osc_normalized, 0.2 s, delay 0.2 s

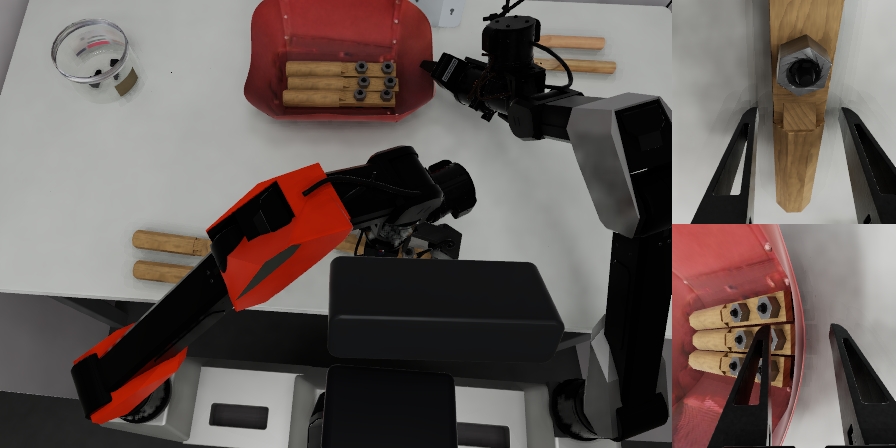R 509 -98 65, 66 54 -52, 3 -71 -71, 31. L 216 -17 16, -1 1 -100, -98 19 1, 46. Camera -41 48 800, 35 0 -94, 4 -100 1

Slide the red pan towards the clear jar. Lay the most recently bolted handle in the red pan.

[-0.001, 0.003, -0.001, 0.010, 0.000, 0.007, 0.70, 0.005, 0.004, 0.002, 0.002, 0.000, 0.004, 0.39]
